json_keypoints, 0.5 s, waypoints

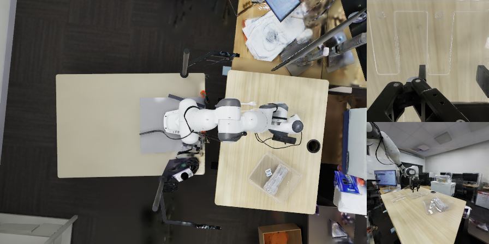R 580 -37 57, 0 0 -100, -97 22 0, 65. Camera -66 0 2023, 2 0 -100, 100 -2 2
{"arm": {"points": [580.4, -37.0, 176.5, 621.4, -46.1, 56.4, 538.6, -27.1, 56.7]}}

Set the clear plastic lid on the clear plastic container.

{"arm": {"points": [593.4, -38.4, 133.0, 633.9, -48.1, 12.8, 552.0, -28.4, 13.2]}}
